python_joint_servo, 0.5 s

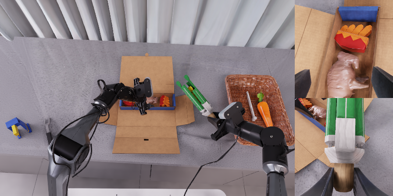R joints -20 73 -54 52 60 -84, 313 -250 154, 59 53 -61, 67 -74 0, 22. L joints -25 121 -101 -35 47 72, 445 -16 57, 31 -57 -76, -95 -21 -22, 73. Camera -3 -10 854, 49 0 -87, 1 -100 0
right.servo_j([-0.342, 1.276, -0.949, 0.916, 1.041, -1.467])
right.gripper.move(0.022)
left.servo_j([-0.439, 2.119, -1.764, -0.607, 0.815, 1.260])
left.gripper.move(0.073)

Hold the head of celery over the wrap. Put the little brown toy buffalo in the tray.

right.gripper.move(0.000)
left.servo_j([-0.442, 2.099, -1.854, -0.547, 0.904, 1.177])
left.gripper.move(0.074)
